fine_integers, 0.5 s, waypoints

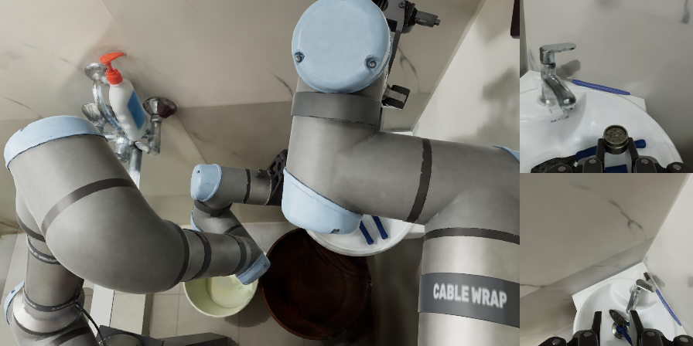R 537 -164 403, 47 -12 -88, -24 -97 1, 28. L 470 -153 89, 21 -87 -45, -92 -33 21, 21. Camera 190 -133 904, 34 18 -92, 20 -97 -12
53689,-16427,40257,29576,-3632,7568,2766,46992,-15336,8904,18608,-11377,9528,2110

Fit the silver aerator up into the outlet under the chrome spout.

53127,-16371,43752,29239,-4658,7769,2822,46987,-15334,8883,18538,-11351,9539,0
